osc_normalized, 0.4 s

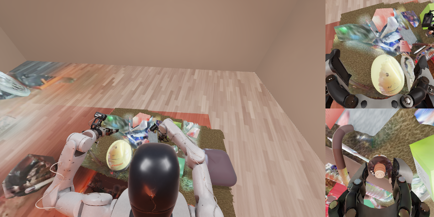R 561 -11 91, 10 14 -99, 81 -58 0, 44. L 455 344 388, 80 -21 -57, -27 -96 -2, 121. Camera -45 -34 1146, 68 3 -73, 6 -100 2

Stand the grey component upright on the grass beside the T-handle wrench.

[-0.283, 0.068, 0.288, 0.002, -0.008, 0.339, 1.00, 0.000, 0.000, 0.000, 0.000, 0.000, 0.000, -1.00]
